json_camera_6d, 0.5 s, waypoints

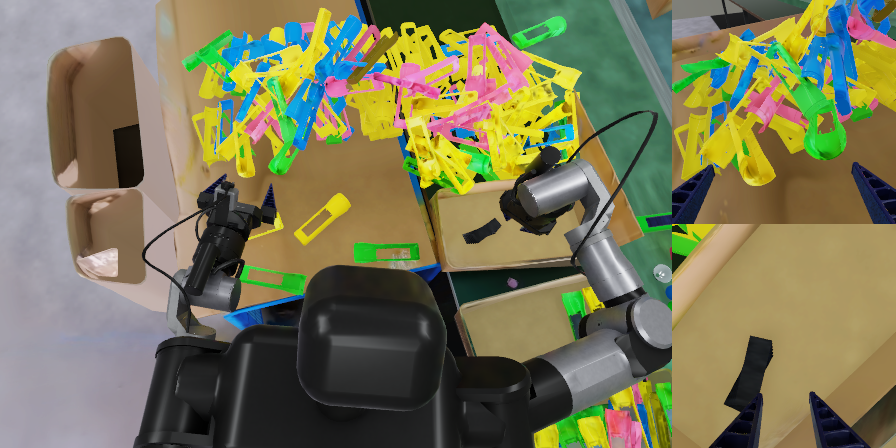R 418 -2 1140, 12 16 98, 79 58 -19, 36. L -198 -93 1095, 19 -81 56, 98 22 -2, 103. Camera 1231, 1 -32 -95
{"right": {"position": [0.418, -0.002, 1.140], "rotation": [0.603, -0.795, 0.058, 0.789, 0.585, -0.190], "gripper": 0.036}, "left": {"position": [-0.198, -0.093, 1.095], "rotation": [0.101, -0.547, -0.831, 0.976, 0.217, -0.024], "gripper": 0.103}}

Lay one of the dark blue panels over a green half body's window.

{"right": {"position": [0.376, 0.003, 1.193], "rotation": [0.799, -0.529, 0.285, 0.591, 0.779, -0.211], "gripper": 0.036}, "left": {"position": [-0.198, -0.093, 1.095], "rotation": [0.101, -0.547, -0.831, 0.976, 0.217, -0.024], "gripper": 0.103}}
